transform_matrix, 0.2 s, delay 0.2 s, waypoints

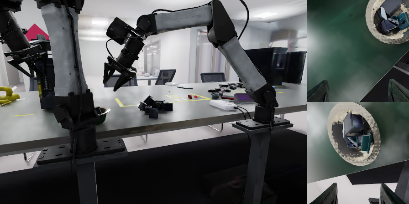R 219 214 162, 23 51 -83, -51 -66 -55, 48. L 256 458 205, 28 -29 -92, -70 -72 1, 67. Camera -446 277 237, 92 -32 -22, -33 -94 0
right matrix: 0.826 -0.513 0.233 0.219 -0.553 -0.659 0.509 0.214 -0.108 -0.550 -0.828 0.162; gripper: 0.048
left matrix: 0.660 -0.699 0.277 0.256 -0.637 -0.715 -0.286 0.458 0.398 0.012 -0.917 0.205; gripper: 0.067

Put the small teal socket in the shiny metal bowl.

done
